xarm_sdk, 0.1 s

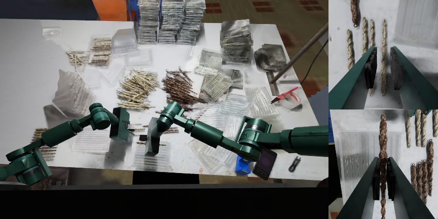R 271 88 88, 3 28 -96, 100 -9 0, 9. L 342 184 51, 0 -28 -96, -100 -2 0, 18. Base. Camera 59 1 874, 46 0 -89, -1 -100 -1
right.set_servo_cartesian([271.4, 88.2, 87.9, 179.9, -16.3, 84.7])
right.set_gripper_position(95)
left.set_servo_cartesian([342.1, 183.9, 51.5, 179.7, -16.3, -88.7])
left.set_gripper_position(192)
base.move(0.0, 0.0, 0.0)

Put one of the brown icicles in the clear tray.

right.set_servo_cartesian([271.7, 82.6, 69.2, 179.9, -15.3, 84.8])
right.set_gripper_position(0)
left.set_servo_cartesian([342.2, 183.9, 51.5, 179.7, -16.3, -88.7])
left.set_gripper_position(165)
